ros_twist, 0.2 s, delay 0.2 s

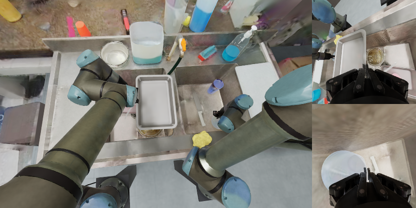R 352 -440 185, -2 -8 -100, 26 96 -8, 6. L 439 101 400, -27 -50 -82, 3 85 -53, 4. Camera 188 57 1087, 31 -8 -95, -10 -99 5

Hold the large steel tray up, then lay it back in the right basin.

right_twist: {linear: {x: 0.000, y: 0.000, z: -0.032}, angular: {x: 0.00, y: 0.00, z: 0.00}}
right_gripper: {position: 0.038}
left_twist: {linear: {x: 0.000, y: 0.000, z: 0.000}, angular: {x: 0.00, y: 0.00, z: 0.00}}
left_gripper: {position: 0.000}
